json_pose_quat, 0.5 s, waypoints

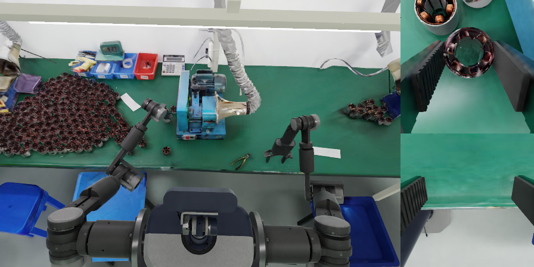R 455 -390 40, -3 -1 -100, -1 -100 1, 73. L 714 207 53, 44 -12 -89, -26 -96 0, 42. Camera -108 4 1187, 53 0 -85, 3 -100 1
{"right": {"position": [0.455, -0.390, 0.040], "rotation": [0.003, 1.000, -0.005, -0.015], "gripper": 0.073}, "left": {"position": [0.714, 0.207, 0.053], "rotation": [0.031, 0.963, -0.130, 0.233], "gripper": 0.042}}

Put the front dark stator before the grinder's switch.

{"right": {"position": [0.497, -0.195, 0.082], "rotation": [-0.008, 0.990, 0.060, 0.127], "gripper": 0.061}, "left": {"position": [0.654, 0.205, 0.116], "rotation": [0.085, 0.910, -0.338, 0.222], "gripper": 0.000}}
